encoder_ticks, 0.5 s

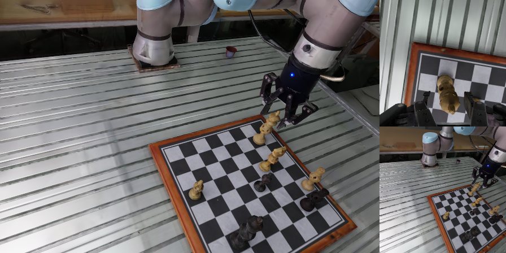R joints 91 -83 116 -123 -90 82, 478 145 115, -1 0 -100, 98 17 0, 52. Camera 722 -272 500, -55 39 -74, 42 89 16
3088,1100,3367,646,1020,2979,52

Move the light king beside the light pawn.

3089,1103,3374,632,1017,2980,0
